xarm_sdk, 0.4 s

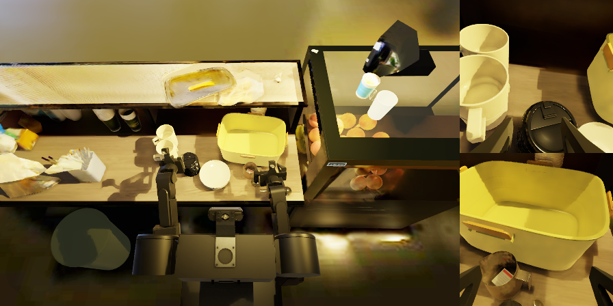R 444 -172 160, 91 15 -40, 16 -99 0, 99. L 485 247 180, 88 -10 -46, -1 -98 20, 44. Camera -122 -27 1280, 50 2 -87, 1 -100 -2
right.set_servo_cartesian([444.5, -172.3, 160.0, 179.8, -66.5, 9.3])
right.set_gripper_position(843)
left.set_servo_cartesian([485.4, 246.8, 180.1, 156.2, -60.1, 20.6])
left.set_gripper_position(372)

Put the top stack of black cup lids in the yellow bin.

right.set_servo_cartesian([450.4, -57.9, 165.0, 177.0, -62.0, 31.2])
left.set_servo_cartesian([586.7, 298.1, 199.6, 177.3, -47.9, -13.0])
left.set_gripper_position(378)
